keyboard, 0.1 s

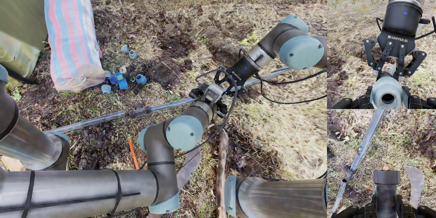R 213 579 339, -55 79 -27, 67 23 -70, 34. L 187 546 305, 47 59 65, 79 5 -62, 53. Camera 872, 0 91 42, 100 0 0

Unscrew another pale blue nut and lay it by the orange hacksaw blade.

R> x34 L> r1 s1 k2 q3 l3 x41
